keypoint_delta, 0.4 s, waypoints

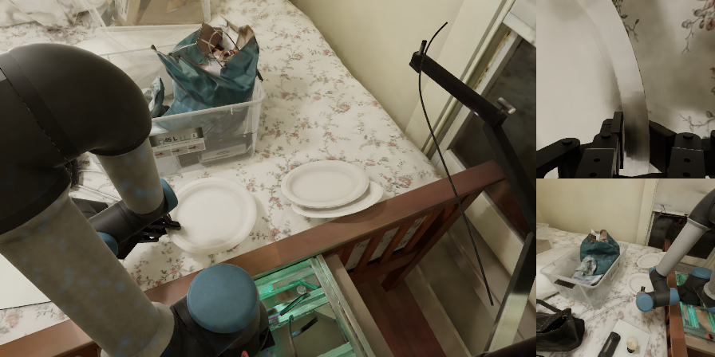R -259 821 443, 63 72 27, -64 69 -33, 8. Camera 881, 0 80 59, 100 0 0

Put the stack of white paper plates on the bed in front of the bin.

R485504464492506504501495509
